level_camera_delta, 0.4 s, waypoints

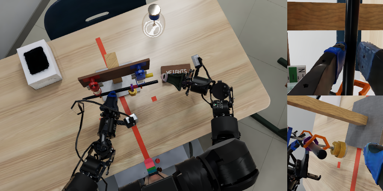R 79 964 303, -93 19 31, 29 91 30, 70. L -102 971 240, 11 17 98, 5 98 -18, 11. Camera 1105, 0 97 23, 100 0 0

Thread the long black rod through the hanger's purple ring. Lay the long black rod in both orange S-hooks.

R500500500500500500500 L498506502500499500489
